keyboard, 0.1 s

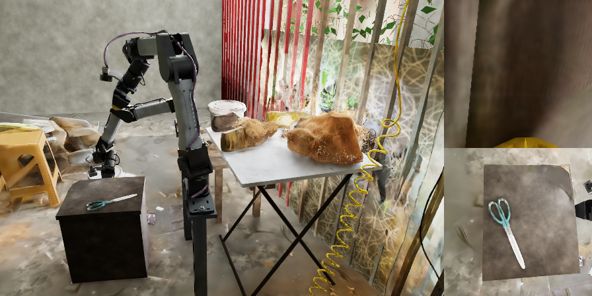R -384 309 1129, -60 79 10, -11 -20 97, 94. L -593 828 1393, 1 61 -79, -27 76 59, 0. Camera 1191, 0 40 91, 100 -1 0

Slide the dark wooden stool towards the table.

L> d3 r1 s9 k1 l1
